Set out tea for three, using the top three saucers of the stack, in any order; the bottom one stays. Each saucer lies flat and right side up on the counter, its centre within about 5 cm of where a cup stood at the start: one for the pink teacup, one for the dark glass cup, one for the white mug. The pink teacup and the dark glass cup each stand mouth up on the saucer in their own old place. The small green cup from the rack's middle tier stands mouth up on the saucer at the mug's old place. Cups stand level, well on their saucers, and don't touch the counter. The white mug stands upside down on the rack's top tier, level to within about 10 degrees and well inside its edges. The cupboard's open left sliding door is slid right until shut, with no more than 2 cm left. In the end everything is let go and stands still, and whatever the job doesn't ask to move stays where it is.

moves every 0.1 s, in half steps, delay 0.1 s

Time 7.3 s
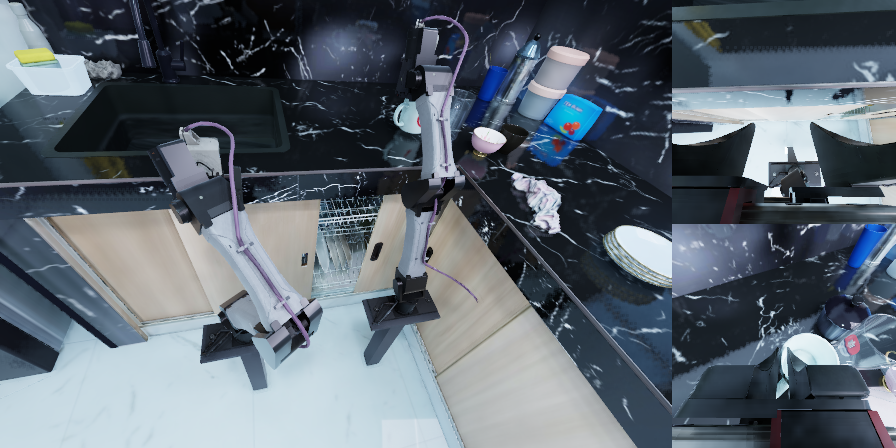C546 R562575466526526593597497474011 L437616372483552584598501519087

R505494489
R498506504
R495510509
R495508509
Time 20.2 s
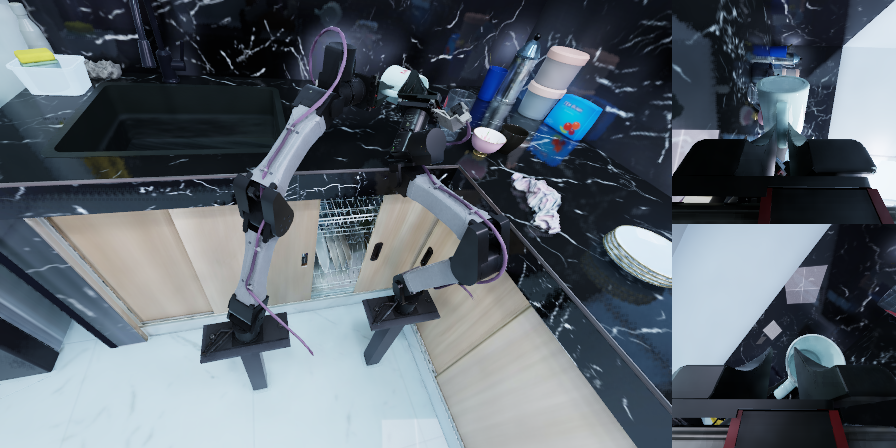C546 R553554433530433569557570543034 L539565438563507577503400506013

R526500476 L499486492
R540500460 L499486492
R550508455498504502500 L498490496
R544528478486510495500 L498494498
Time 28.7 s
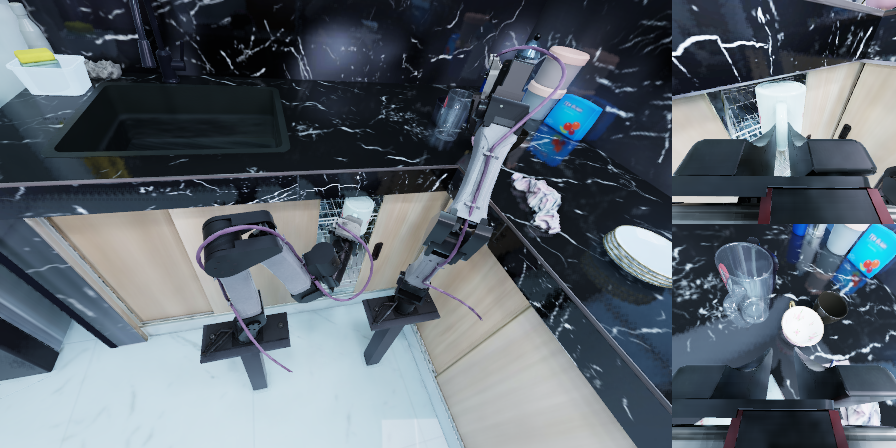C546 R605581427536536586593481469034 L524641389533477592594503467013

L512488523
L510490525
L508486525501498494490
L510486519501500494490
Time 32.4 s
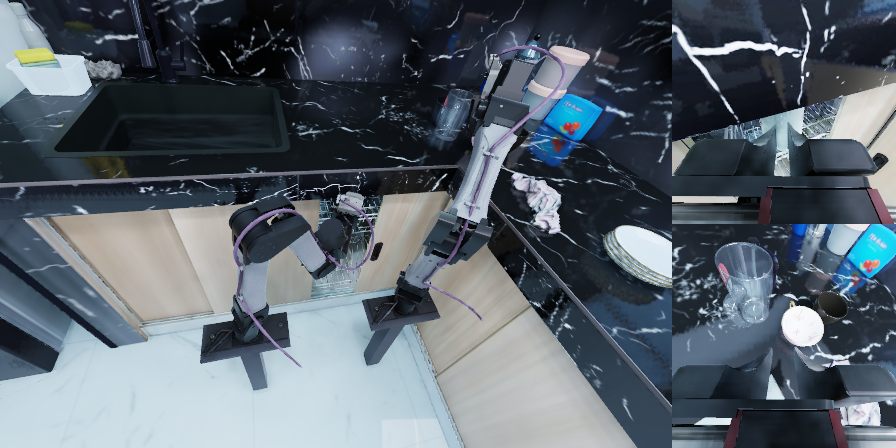C546 R605581427536536586593481469034 L523640412521473594598502479013

L496534524492494501490
L496538520490494501490
L492542517488494501490
L491546515488494501490
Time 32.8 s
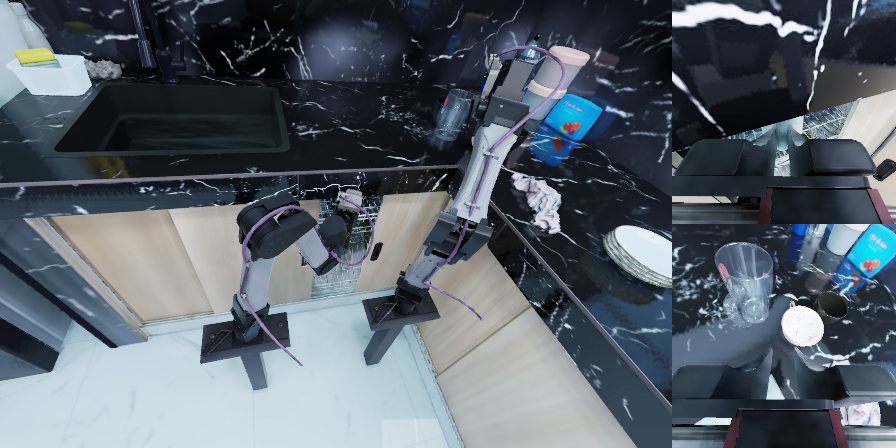C546 R605581427536536586593481469034 L523642416519474595598501481013

L491542515488494501490
L489542513488494501490
L487536511490494501490
L485538511490492501490
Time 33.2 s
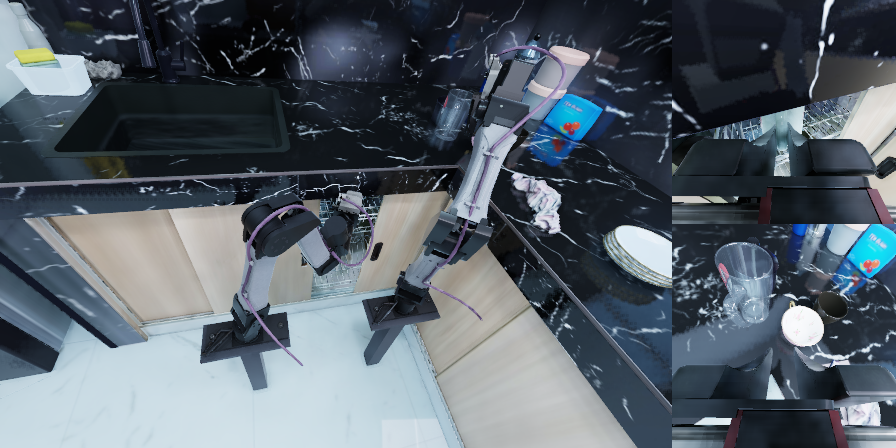C546 R605581427536536586593481469034 L524645418519476595598501481013

L487538509490492503490
L490540505490494503490
L490540505490494503490
L488534503492494501490
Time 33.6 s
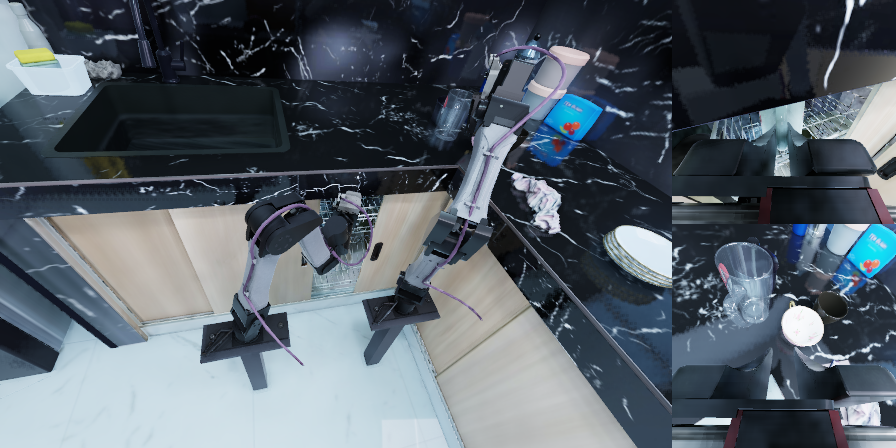C546 R605581427536536586593481469034 L523648419518478596598501482013

L488528501492494501490
L490522499494494501490
L490520499494494501490
L488522499494494501490
L488522499494494501490
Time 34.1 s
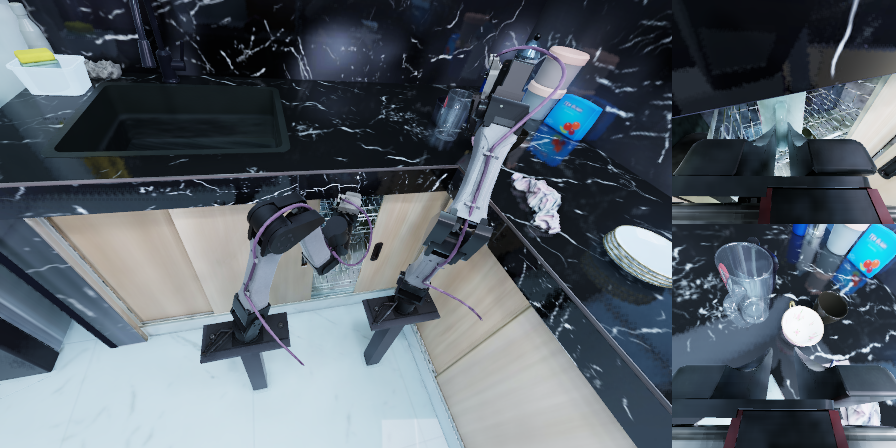C546 R605581427536536586593481469034 L523649420517479596598501483013

L490522499494494501490
L490518497494496503490
L494512497
L496510496
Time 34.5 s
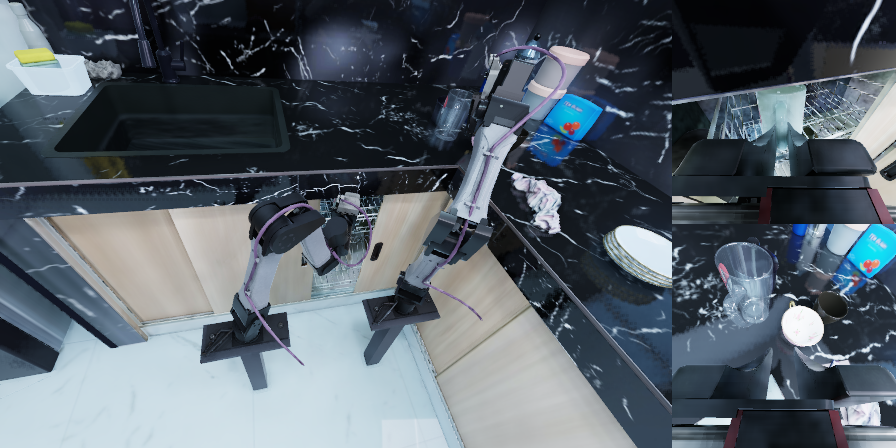C546 R605581427536536586593481469034 L522650420515480597599500485013

L498508496
L498506496
L498506496
L498502496
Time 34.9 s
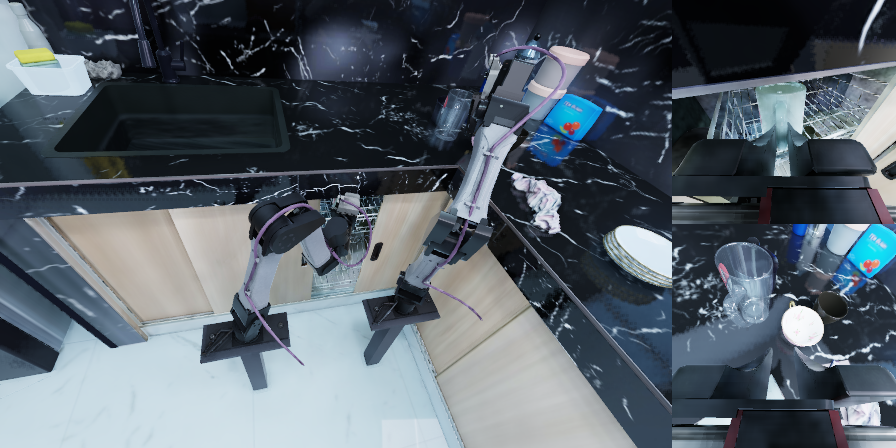C546 R605581427536536586593481469034 L522651420515481597599501485013

hold
hold
hold
hold
hold
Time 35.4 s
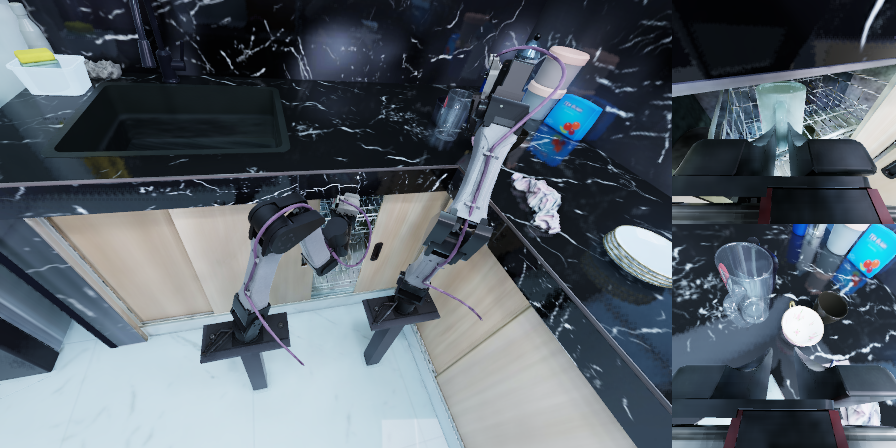C546 R605581427536536586593481469034 L522651420515481597599501485013

hold
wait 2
L502500500500500500521
L502500500500500500521
L500500500500500500517
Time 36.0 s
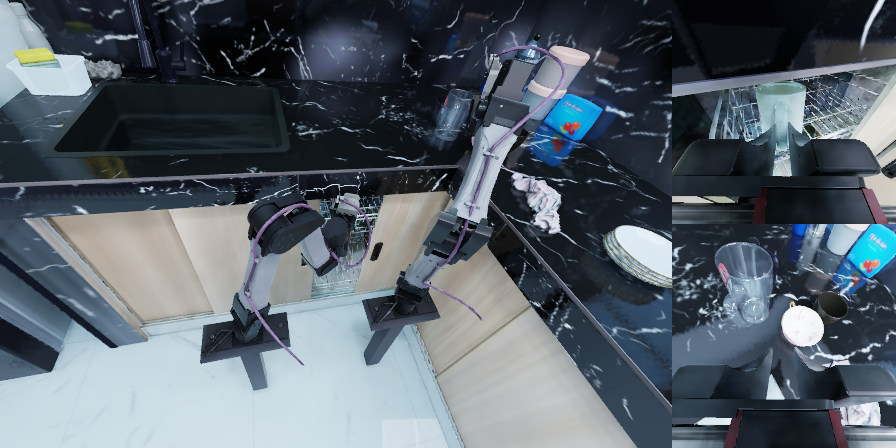C546 R605581427536536586593481469034 L522651419515481597599501485024

L502506500
L502506500
L502506502
L500506502
L499506488
L498504476498502502500
L492502463
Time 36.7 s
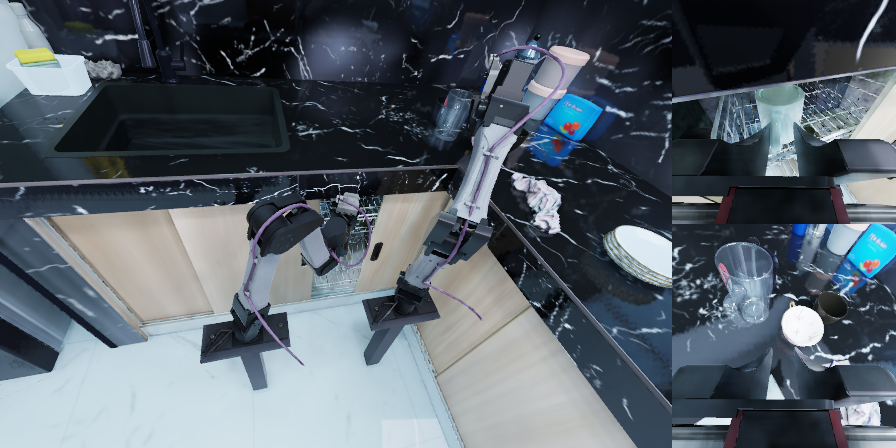C546 R605581427536536586593481469034 L521651419515481597599501485033

L492494455498502502500
L490492457
L491494465498500500500
L489500473
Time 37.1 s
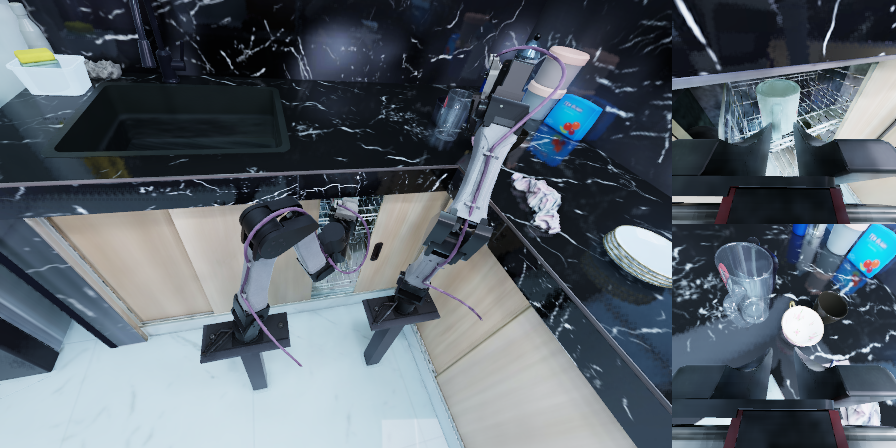C546 R605581427536536586593481469034 L521650413518482597598500482033

L488500481
L490504483496496504500
L490504481496496504500
L490504479496498504500
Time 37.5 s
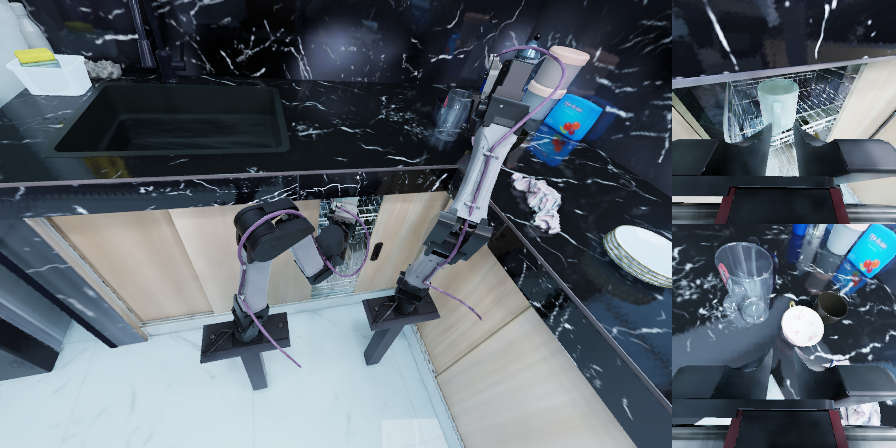C546 R605581427536536586593481469034 L521649410519482597598500481033

L488504479496498504500
L489504485496496504500
L491504491
L493506495498496504500
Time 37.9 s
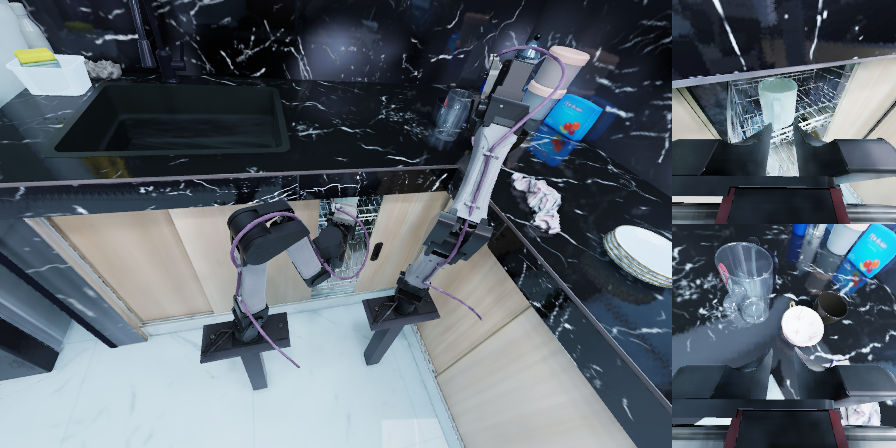C546 R605581427536536586593481469034 L520648407520483597598500480033

L493508495498496504500
L494508497
L494506497
L496504498
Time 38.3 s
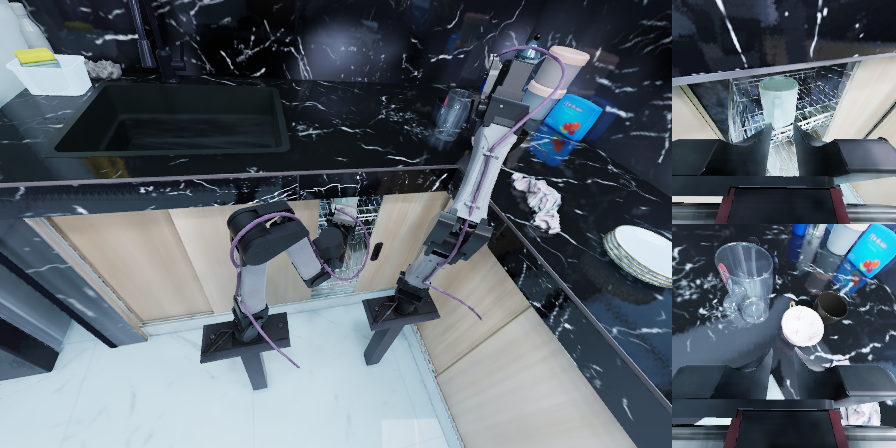C546 R605581427536536586593481469034 L520649406519483597598501481033

hold
hold
hold
hold
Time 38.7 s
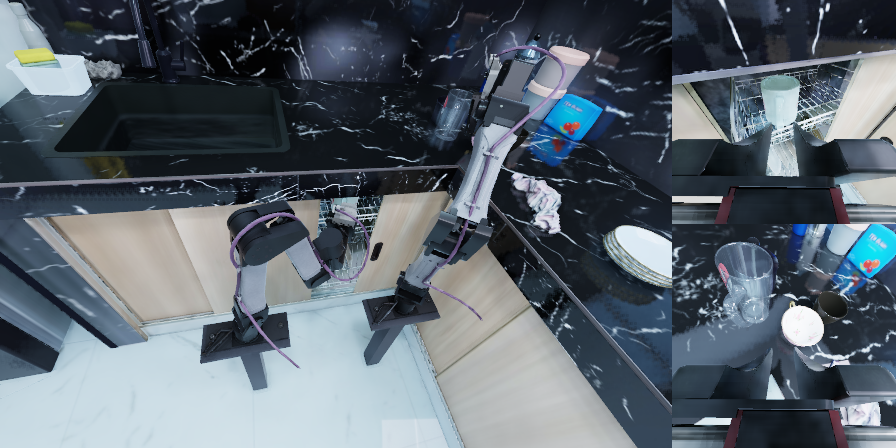C546 R605581427536536586593481469034 L519649406518484597598502482033

R505502512496500502500
R512506523494500503500
R522512546488500505500
R530514560486500505500
R530514562490500505500
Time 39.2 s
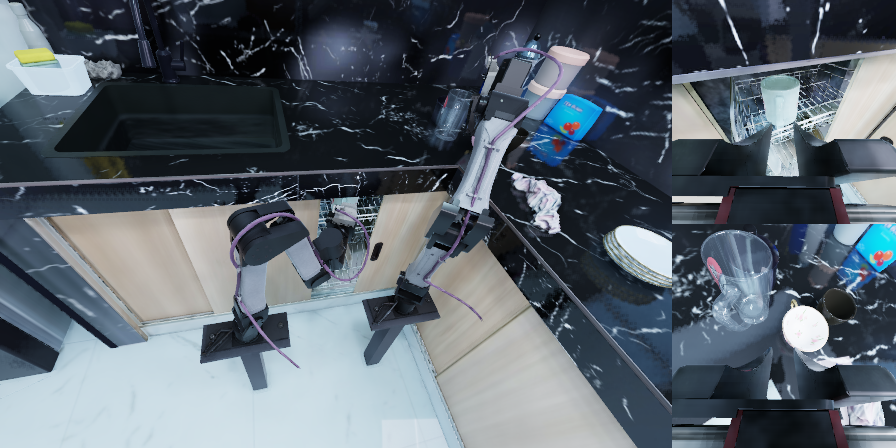C546 R607585431535544583594481470034 L519649406518484597598502482033

R529516556494500503500
R522514540
R519510532
R514504523506500497500
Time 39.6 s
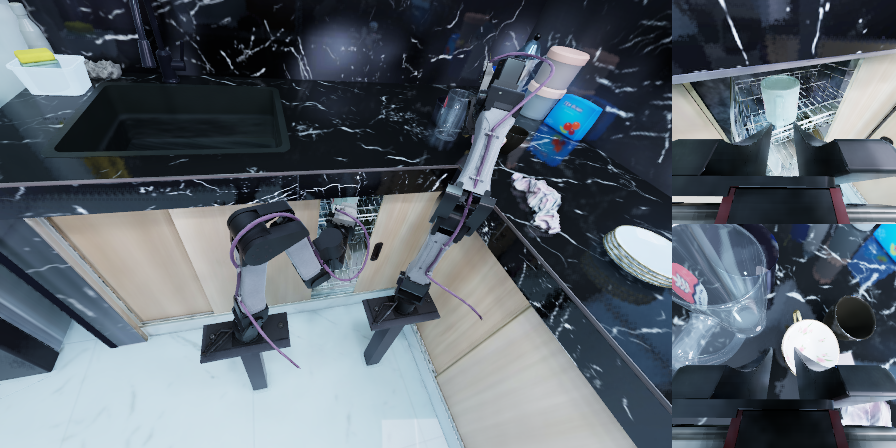C546 R611590441534549580594482471034 L519649406518484597598502482033

R511516515
R509508509
R507502505
R504498504
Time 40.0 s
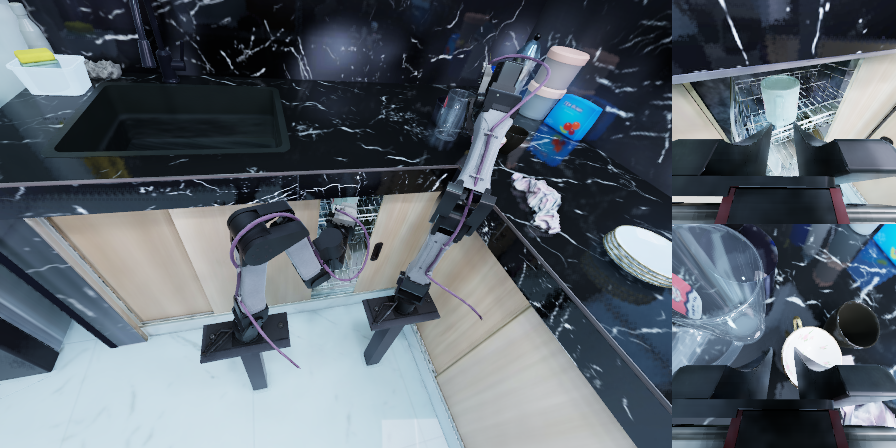C546 R612592443534549580594482471034 L519649406518484597598502482033

R504498504
R506498501502500500466
R504498502502500500466
R502500502502500500485
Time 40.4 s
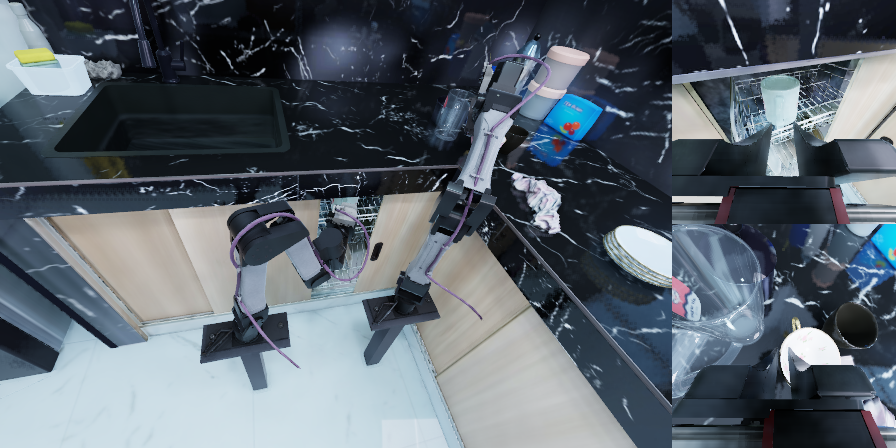C546 R613591443535548581594482470012 L519649406518484597598502482033

R496504500500498500492
R496504500500498502492
R496504498498500502492
R494492497
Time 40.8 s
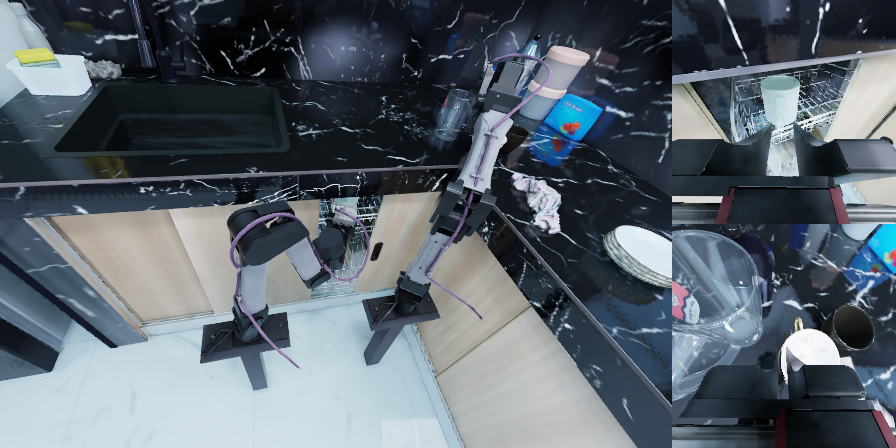C546 R613591444535547581594481470009 L519649406518484597598502482033

R493482493
R493456491502500500492
R495432494508500497492
R496422496512500495492
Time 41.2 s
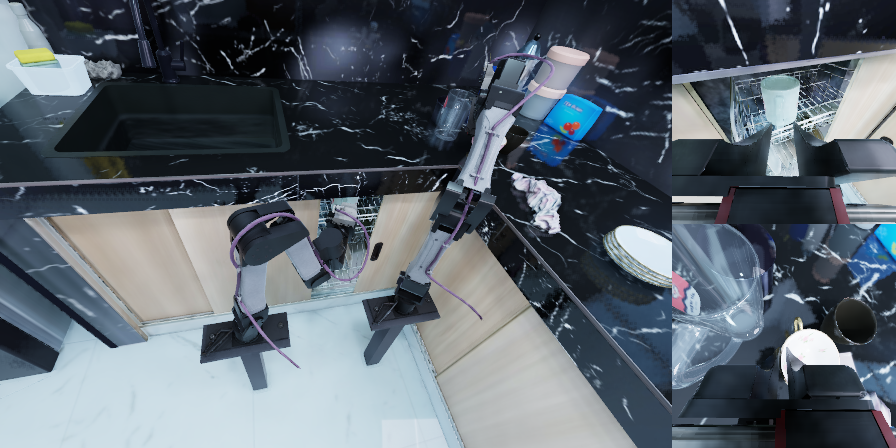C546 R612591442534552579594482471009 L519649406518484597598502482033

R495422494516500495492
R498442496514500495492
R500460502514500495492
R502474504510500495492
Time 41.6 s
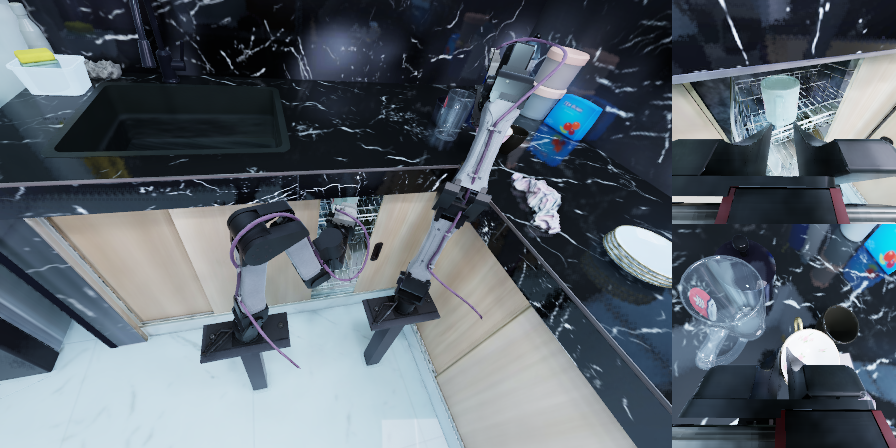C546 R611583441534550580594482471009 L519649406518484597598502482033

R502478502508500495492
R502478500508502495492
R500478498508502495492
R500482498508502497492
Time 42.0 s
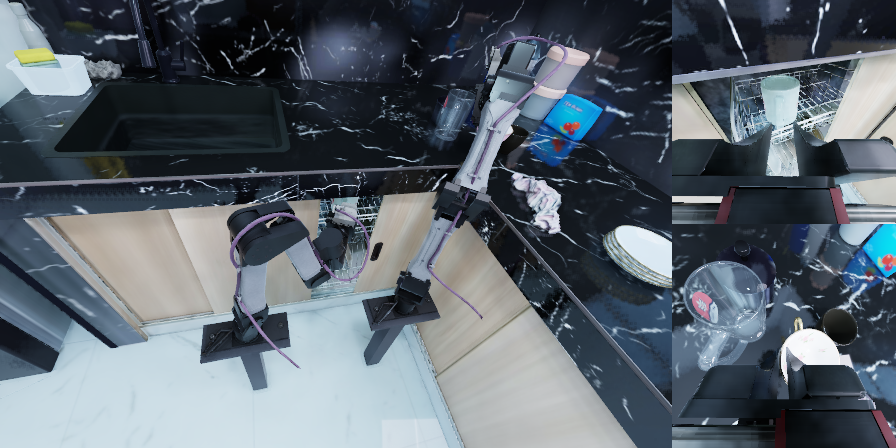C546 R611583441534549580594482471009 L519649406518484597598502482033

R502484498506502497492
R499490494
R499492492
R500496496
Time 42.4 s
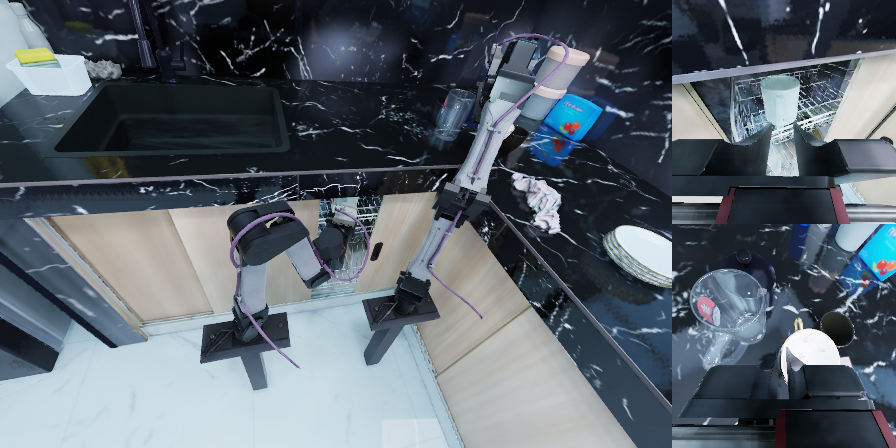C546 R611581442534546582594482471009 L519649406518484597598502482033

R500496496
hold
R500506502
R500506502
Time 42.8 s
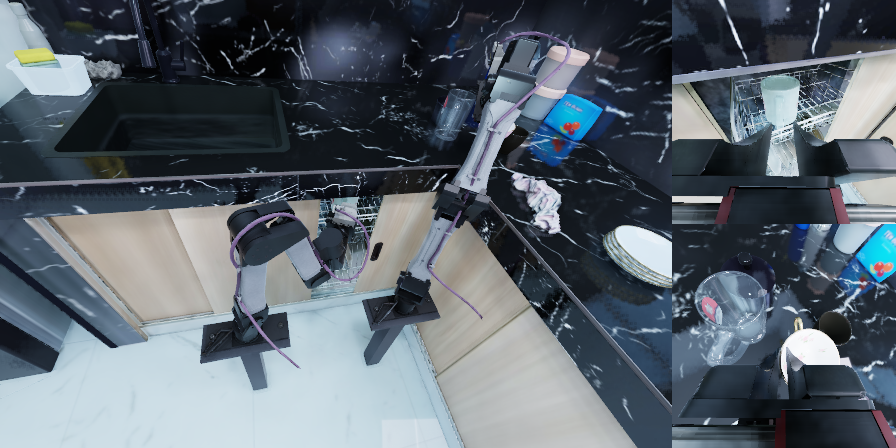C546 R611580441534545582594482471009 L519649406518484597598502482033

R500506502
R502506502
R502506502
R502506502
R500504502
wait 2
R513496489502504498492
R522494478502510498492
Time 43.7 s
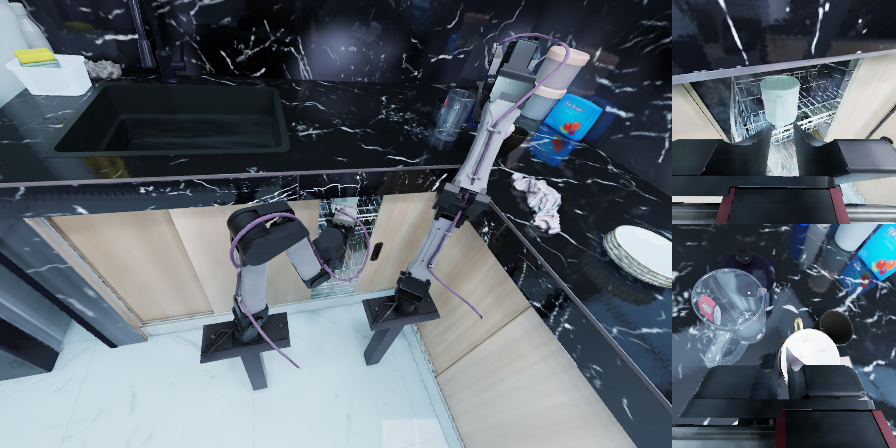C546 R611581441534546582594482470009 L519649406518484597598502482033

R540490458502518498492
R554478437506526495492
R554472433508526495492
R554472431508526495492
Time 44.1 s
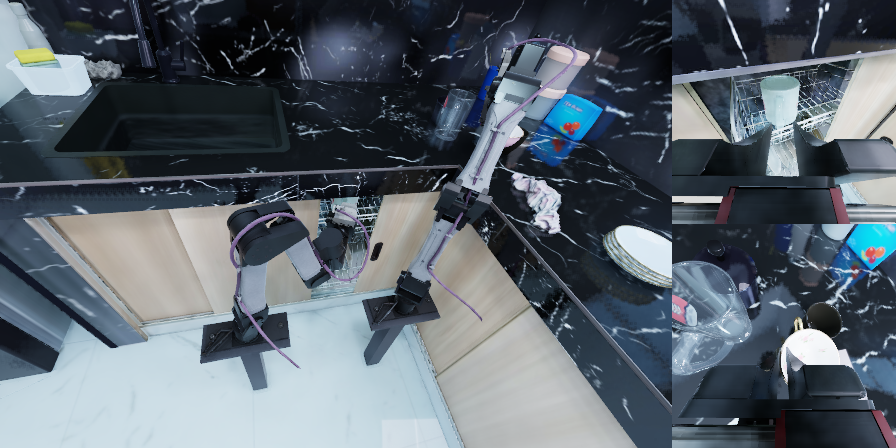C546 R619582437542547577591482462009 L519649406518484597598502482033

R556478435506526495492
R564484436506528497492
R542488454504520498492
R544490456504520498492
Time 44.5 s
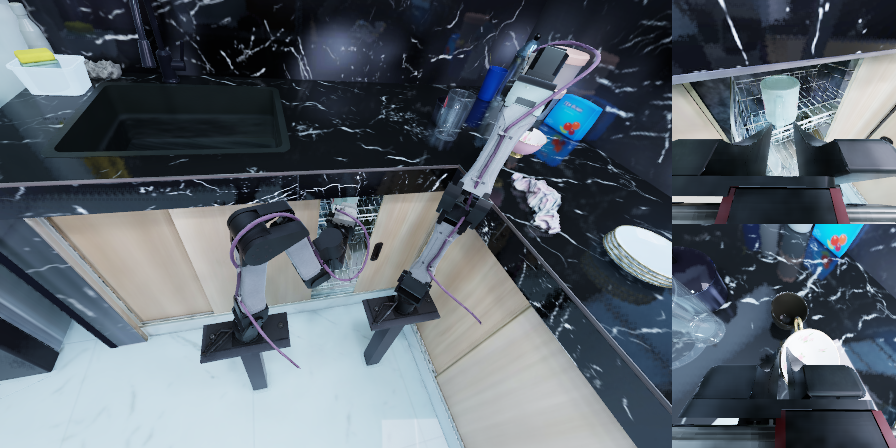C546 R629580427554545571584481448009 L519649406518484597598502482033

R548490451504522498492
R563490440504528496492
R542488456504520496492
R542490454504518498492
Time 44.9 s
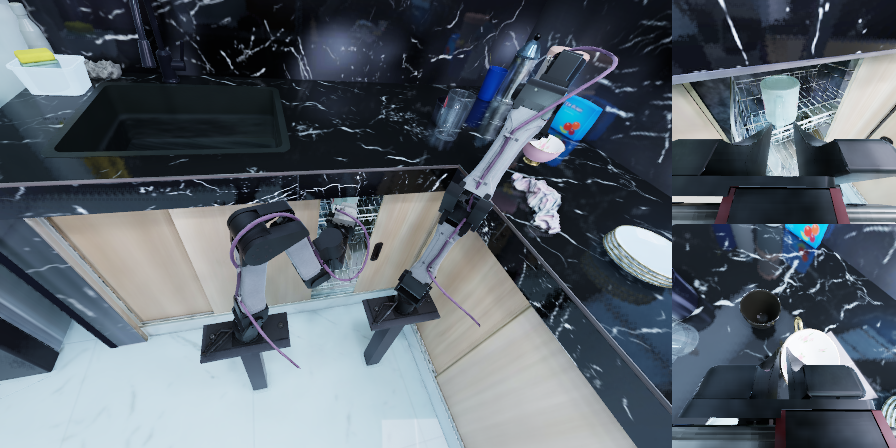C546 R638580420563545564576481438009 L519649406518484597598502482033

R550492449504520498492
R563492442504526498492
R543494464504518498492
R545498468502518498492
